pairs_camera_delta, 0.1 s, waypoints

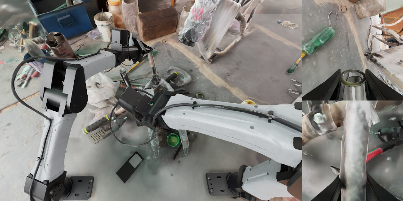R -12 59 523, -8 9 99, 98 -19 10, 29. L -14 -265 668, 74 -28 61, 49 -39 -78, 37. Camera 551, 1 -48 -88

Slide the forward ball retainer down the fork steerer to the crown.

R: rotation rx=-0.1 ry=-0.1 rz=-0.2 grip=-9 | L: position x=+1 y=+8 z=-5 rotation rx=-1.6 ry=+0.3 rz=+0.9 grip=-10
